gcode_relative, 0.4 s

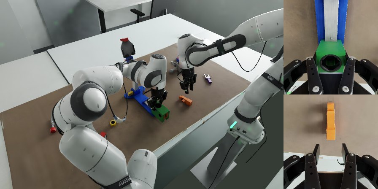R 289 -194 113, -30 -3 -95, 11 -99 0, 46. L 331 31 69, -8 1 -100, 2 -100 -1, 55. Camera -175 522 868, 57 -42 -70, -59 -81 0

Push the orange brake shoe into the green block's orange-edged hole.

T2 G91 G1 X-17.0 Y-1.3 Z0.6 A0.2 B2.5 C0.1 S15.2
